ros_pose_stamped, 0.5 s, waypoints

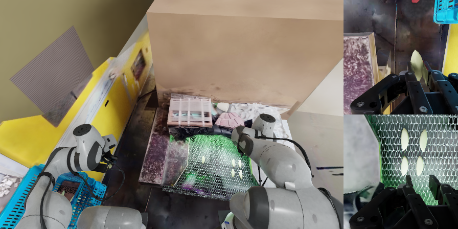R 345 -389 168, -8 2 -100, 19 98 0, 32. L 285 392 247, 0 -1 -100, 19 98 -1, 19. Camera -77 33 1129, 62 1 -79, -2 -100 -3
right_pose: {position: {x: 0.3454, y: -0.3892, z: 0.1681}, orientation: {x: -0.096, y: -0.995, z: -0.004, w: 0.042}}
right_gripper: {position: 0.0315}
left_pose: {position: {x: 0.2852, y: 0.3922, z: 0.2467}, orientation: {x: -0.096, y: -0.995, z: 0.003, w: 0.000}}
left_gripper: {position: 0.0186}

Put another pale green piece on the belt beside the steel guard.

right_pose: {position: {x: 0.3455, y: -0.3893, z: 0.1681}, orientation: {x: -0.096, y: -0.994, z: -0.008, w: 0.043}}
right_gripper: {position: 0.0308}
left_pose: {position: {x: 0.3094, y: 0.3205, z: 0.2229}, orientation: {x: -0.114, y: -0.993, z: 0.011, w: -0.027}}
left_gripper: {position: 0.0000}
